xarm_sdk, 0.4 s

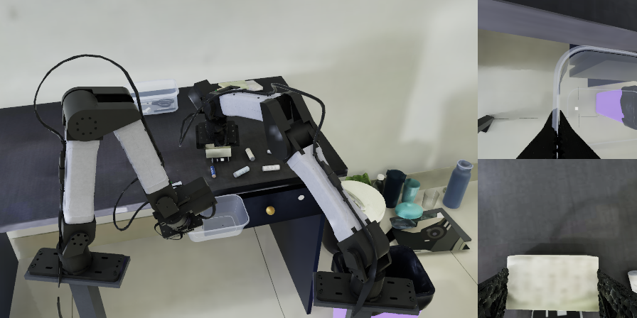R 469 67 32, 50 7 -86, 18 -98 3, 74. L 210 117 -43, 60 3 -80, 34 -91 23, 1. Camera -644 -117 819, 80 9 -60, 11 -99 0
right.set_servo_cartesian([468.8, 66.5, 32.0, 178.3, -30.6, 11.3])
right.set_gripper_position(667)
left.set_servo_cartesian([209.8, 117.4, -43.3, 164.1, -33.9, 29.7])
left.set_gripper_position(12)

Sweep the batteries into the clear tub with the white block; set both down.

right.set_servo_cartesian([421.5, 62.9, 30.5, 180.0, -31.8, 10.3])
right.set_gripper_position(496)
left.set_servo_cartesian([210.2, 113.7, -41.3, 163.0, -33.5, 29.8])
left.set_gripper_position(0)
